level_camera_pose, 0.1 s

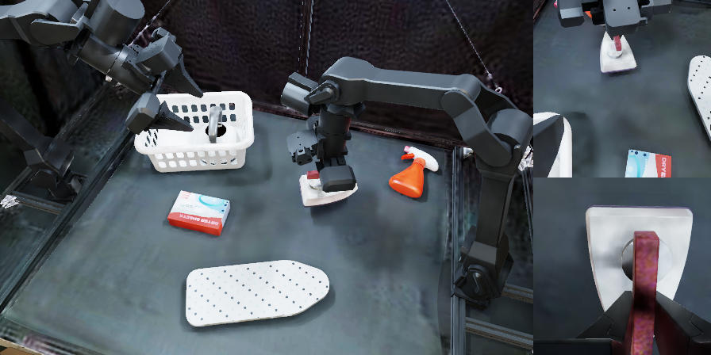R 124 631 522, 1 100 0, -11 0 99, 8. L -134 450 523, 75 66 -6, -8 0 -100, 86. Camera 745, 0 78 63, 100 0 0
R531658380501600500489500599008 L466613381575566494492500400086

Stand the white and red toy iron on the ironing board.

R531658381500600500488500599000 L466613381575565494492500400086
